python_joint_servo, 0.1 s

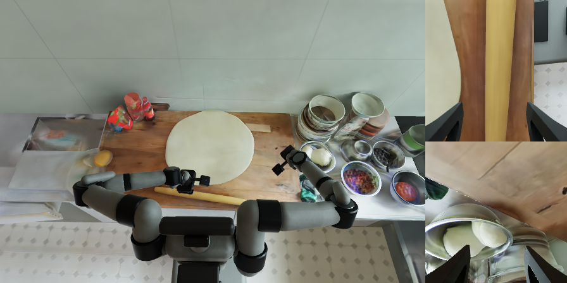R joints -55 78 -72 -101 -44 -3 -44, 429 -417 119, 34 -27 -90, 78 62 10, 45. L joints -54 58 -81 -138 5 59 -42, 279 74 111, -2 -18 -98, -99 10 0, 54. Camera -129 -49 1236, 51 2 -86, 2 -100 -1
right.servo_j([-0.956, 1.364, -1.252, -1.756, -0.764, -0.056, -0.777])
right.gripper.move(0.045)
left.servo_j([-0.950, 1.009, -1.413, -2.406, 0.096, 1.022, -0.728])
left.gripper.move(0.054)

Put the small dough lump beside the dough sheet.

right.servo_j([-0.906, 1.305, -1.177, -1.564, -0.930, -0.196, -0.632])
right.gripper.move(0.047)
left.servo_j([-0.951, 0.936, -1.440, -2.363, 0.154, 1.018, -0.664])
